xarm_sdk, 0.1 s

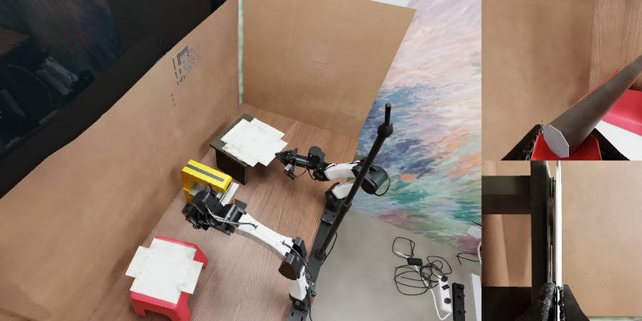R 336 -290 226, 99 14 0, 0 0 100, 2. L 514 218 334, 77 -3 -64, -64 1 -77, 29. Camera 106 617 1367, 26 -55 -79, -90 -43 0
right.set_servo_cartesian([335.7, -290.4, 225.7, 90.2, -0.1, 98.0])
right.set_gripper_position(19)
left.set_servo_cartesian([514.1, 218.2, 333.7, -130.0, -0.6, -91.4])
left.set_gripper_position(272)

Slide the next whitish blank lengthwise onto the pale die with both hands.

right.set_servo_cartesian([337.5, -294.5, 253.2, 89.4, 0.6, 96.6])
right.set_gripper_position(0)
left.set_servo_cartesian([514.0, 218.1, 333.5, -130.1, -0.6, -91.4])
left.set_gripper_position(263)
